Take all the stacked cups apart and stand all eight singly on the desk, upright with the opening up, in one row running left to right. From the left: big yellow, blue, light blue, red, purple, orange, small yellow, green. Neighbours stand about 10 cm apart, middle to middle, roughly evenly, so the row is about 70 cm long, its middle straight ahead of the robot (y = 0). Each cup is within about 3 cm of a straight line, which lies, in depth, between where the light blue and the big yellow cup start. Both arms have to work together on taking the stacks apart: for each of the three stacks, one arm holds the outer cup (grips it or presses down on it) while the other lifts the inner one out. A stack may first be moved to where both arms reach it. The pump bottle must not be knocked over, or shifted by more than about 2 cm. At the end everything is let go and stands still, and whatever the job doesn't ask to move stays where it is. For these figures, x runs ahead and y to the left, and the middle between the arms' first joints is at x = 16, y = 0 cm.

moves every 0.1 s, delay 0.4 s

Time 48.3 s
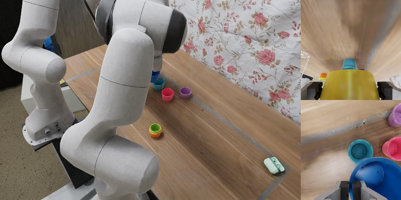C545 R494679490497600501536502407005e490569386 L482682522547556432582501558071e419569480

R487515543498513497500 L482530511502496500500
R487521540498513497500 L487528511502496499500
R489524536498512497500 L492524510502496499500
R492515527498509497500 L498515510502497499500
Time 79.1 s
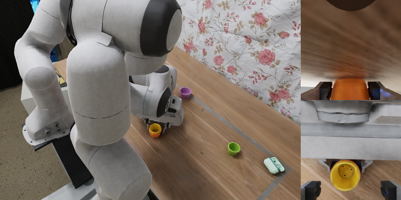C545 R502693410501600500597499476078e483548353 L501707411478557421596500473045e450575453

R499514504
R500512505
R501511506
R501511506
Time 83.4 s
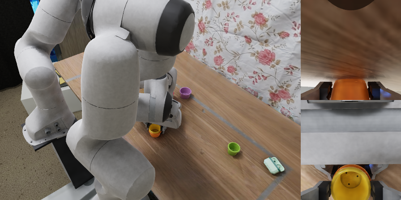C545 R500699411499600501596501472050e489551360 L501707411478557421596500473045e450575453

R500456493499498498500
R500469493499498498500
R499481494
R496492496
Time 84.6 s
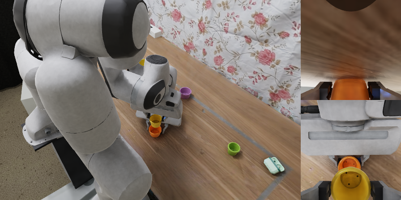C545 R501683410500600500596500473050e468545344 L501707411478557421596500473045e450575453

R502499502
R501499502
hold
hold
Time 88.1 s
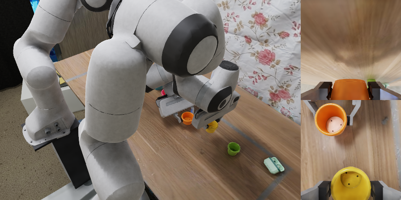C545 R557687406500600499584501555050e500552351 L536699422538557427589498545045e449575455

R507520505502497498500 L516514508500490501500
R505515506502498498500 L512512506500493501500
R505512506502499498500 L508512504500495501500
R504511506 L505513503501497500500
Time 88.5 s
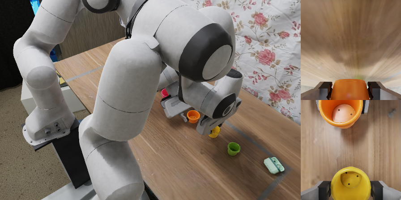C545 R561695406498600498579502562050e508557354 L542700425548557433582499558045e451577455

R504511506 L504513503
R503510506 L504513503
R503509506 L503513503
R502508506 L503513503
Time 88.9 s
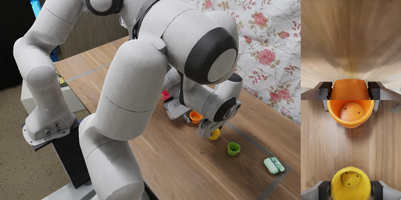C545 R562698405498600498578503563050e511559355 L545702426551557435579501562045e453580456

R502507506 L503511503
R502506506 L502508503
R501504504 L502506503
R501502503 L502504503
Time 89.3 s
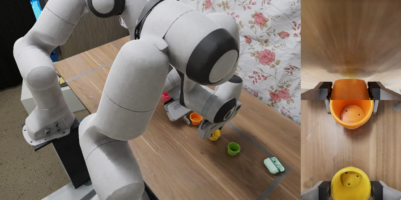C545 R562700405498600498578502563050e512560356 L546705426551556435579500562045e454582457

L502504503
L502504503
L502503502
L501502500
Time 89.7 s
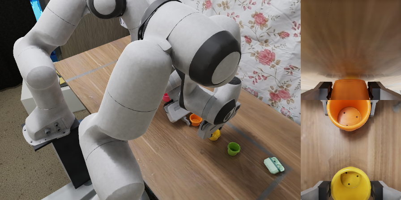C545 R563701407500600500577500564050e514561356 L546706426551556435578500562045e455583457

R499499499
R499499499
R499499499
R499499499
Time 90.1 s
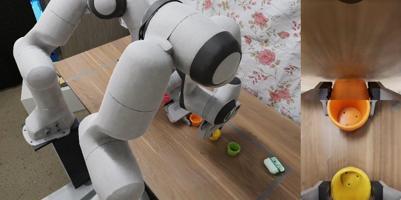C545 R563702407500600500578500563050e514561357 L546707427552557436578500563045e455584458

R499499499
R499499499
R499498499500499500528 L500499501500500500533
R499497499500499500528 L500498501500500500533
R499497499500500500518 L500498501500500500522
R499497499 L499498501
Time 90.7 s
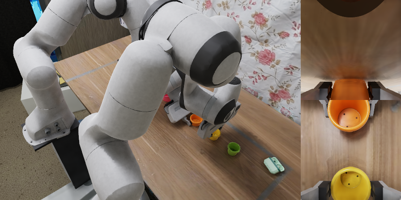C545 R563702407500600500578500563050e514561357 L546707427552557437577500563045e455584458

R499492499 L496494504
R499487499 L494490507
R499479499 L489482513
R498472498 L483473519
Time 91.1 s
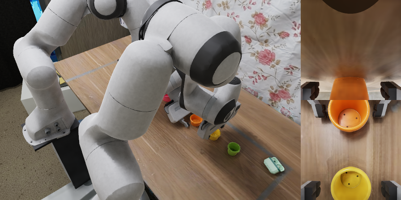C545 R563702407500600500578500563078e514561357 L546707427552557437577500563079e455584458

R496470497 L477464523501502503500
R495470496 L471457525503504505500
R494474494 L470456523503505506500
R494482493 L466458525504506507500
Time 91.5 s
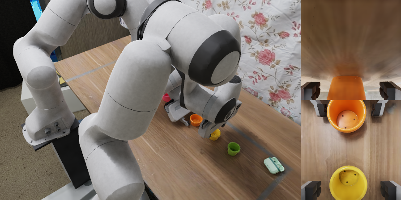C545 R563700408501600500578499563077e513560356 L547706428553557437577499564077e455584458

R494489493500499503500 L463462528505506509500
R494494493500498503500 L462468528505506509500
R494496494500498503500 L460475532506506510500
R494496495500498503500 L458480534506507510500
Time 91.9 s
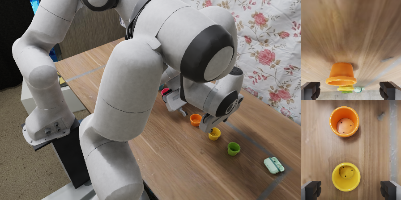C545 R564693409502600500578498562077e509557354 L544698435552560439578497563077e449576458

R494496495500498503500 L459485533506506511500
R496496496 L458488534507506511500
R497496496 L458491535508507511500
R499498498 L461492531507506510500
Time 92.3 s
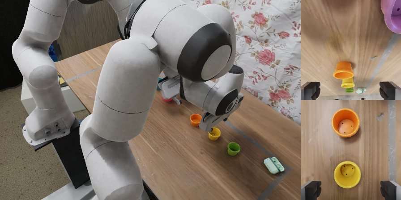C545 R564691408502600500578498562077e507556353 L537690446544568442582495557077e442567455

L460493532508506510500
L460493533508506511500
L462493529508506510500
L462493531508506510500
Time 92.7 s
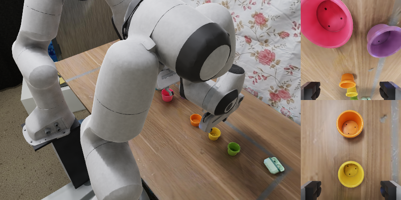C545 R563690407500600500577500563077e506555352 L529688458536577447586495551077e438563454

L461493532509506510500
L463493528509505510500
L462493530509505510500
L461493531510505510500
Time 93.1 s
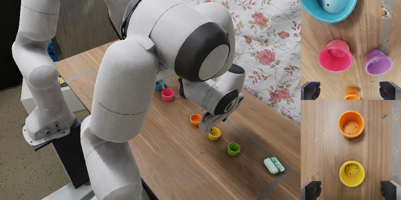C545 R562690407500600500577500564077e506555352 L521688469528584453589495545077e435562454

L464493527509505509500
L463493529510505509500
L462494530511505509500
L464494528511504508500
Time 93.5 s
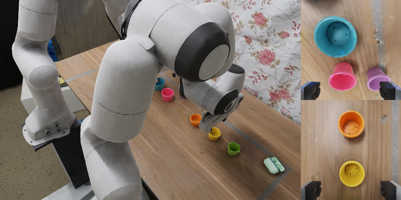C545 R562690407500600500577500564077e506555352 L514688480520590462593496538077e433560455

L464495530511504507500
L463495532512504507500
L465495530512504506500
L464496531512504506500
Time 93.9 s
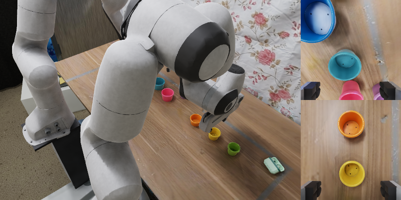C545 R562690407500600500577500564077e506555352 L506688491512595470595497530077e431559455

L463497532511504506500
L464498531511504505500
L465500529509503504500
L469502525508503504500
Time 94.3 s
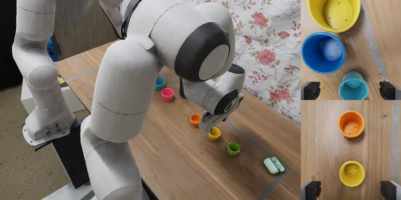C545 R562690407500600500577500564077e506555352 L499688502507598481597498525077e429559456

L472503521506503504500
L475504517505503503500
L479504514504502503500
L481506511504502503500
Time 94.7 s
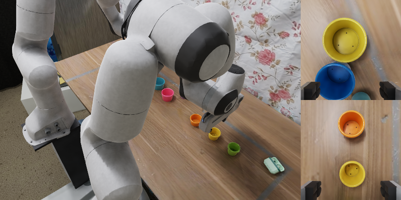C545 R562690407500600500577500564077e506555352 L492688513504600491598498521077e429559457

L482506510503501503500
L483507508502501503500
L483507508502501503500
L483507508502501502500
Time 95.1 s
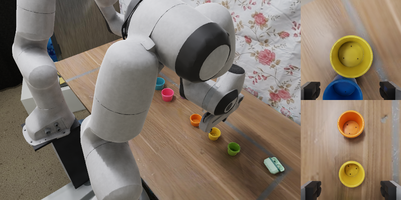C545 R563690407500600500577500564077e506555352 L488689518503600496598498518077e428559457

L483506509502501502500
L485505507
L486503504
L488502502
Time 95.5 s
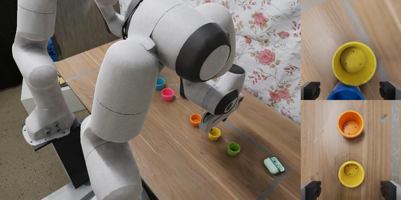C545 R563690407500600500577500564077e506555352 L486690521502600498599498517077e429559458

L488501501
L489501501
L489501501
L490501501
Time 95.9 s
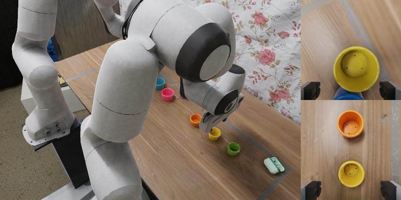C545 R563690407500600500577500564077e506555352 L485691522502600499599498516077e429560459

L492500500
L496499499
L498498498
L500498498
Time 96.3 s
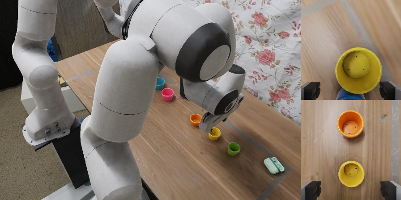C545 R563690407500600500577500564077e506555352 L484692523501600500599499515077e429560459

L501498498
L501497499
L501497499
L501498499
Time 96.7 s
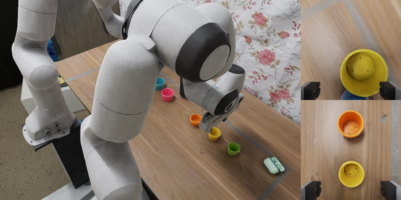C545 R563690407500600500577500564077e506555352 L482692523500600500599500515077e429560459

L500499498
hold
hold
hold
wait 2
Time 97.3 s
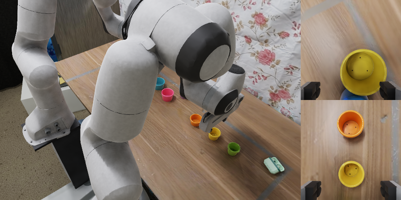C545 R563690407500600500577500564077e506555352 L482692523500600500599500516077e428560459

L495506503500500500495
L489511506500500500495
L487517508500500500494
L487522509500500500494
L491523508500501500494
L496523507500502500494
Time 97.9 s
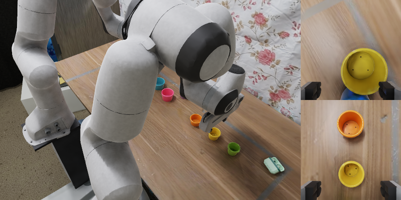C545 R563690407500600500577500564077e506555352 L481692522500600500599500516071e428560459

L500519505499502500494
L501516505499503499494
L502512506499502499494
L502511507499502499494
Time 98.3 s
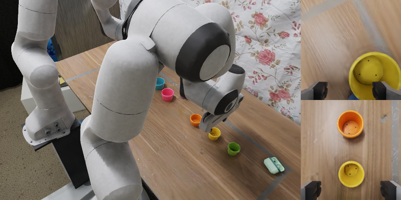C545 R563690407500600500577500564077e506555352 L478695523499600500598500518059e429560461

L502509507499502499494
L502509507499502499496
L502509508500502499494
L502509508500502499505
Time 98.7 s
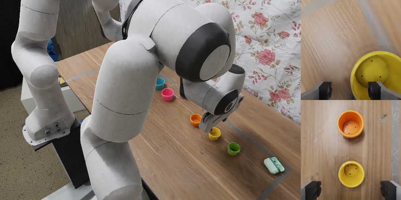C545 R563690407500600500577500564077e506555352 L477698523499600500598501518046e430562462

L502508508499502499494
L502508507499502499494
L502507507499502499494
L503505505500501499494
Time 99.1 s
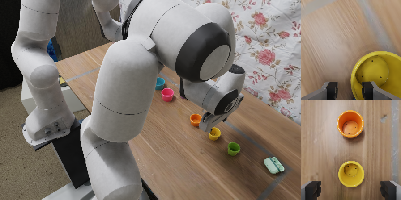C545 R563690407500600500577500564077e506555352 L477698523499600500598501518034e430562462

L503503503500500499495
L502501501500500500495
L501499500500500500494
L500498499500500500495
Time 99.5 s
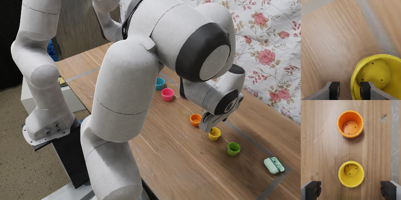C545 R563690407500600500577500564077e506555352 L477700524499600500599501516017e431563463

L499499499500500500495
L499499499500500500495
L499499499500500500495
L498497501500500500507
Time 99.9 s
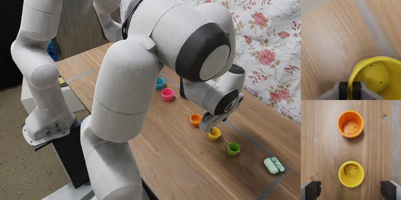C545 R563690407500600500577500564077e506555352 L478701525500600500599500516006e431564464

L497495503
L496489507
L495482510
L494474512
L493467511
L494471506
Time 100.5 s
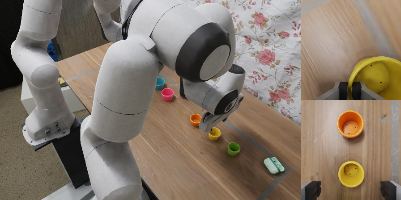C545 R563690407500600500577500564077e506555352 L478701525500600500599500516006e431564464

L494478502
L495486499
L494492498
L494495497499501503500
